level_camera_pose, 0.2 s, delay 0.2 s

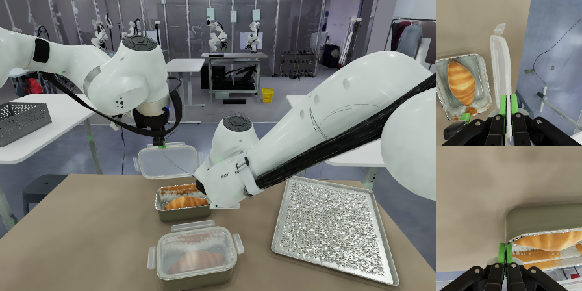R -22 515 676, -19 91 38, -98 -14 -16, 4. L -178 334 707, -6 88 46, -13 -47 87, 4. Camera 573, 0 44 90, 100 1 0
R494629419481591538402486484004 L455584427494588546487453587004

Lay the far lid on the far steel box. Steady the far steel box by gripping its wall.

R494629419481591538402486484000 L462583429493587548487451586000
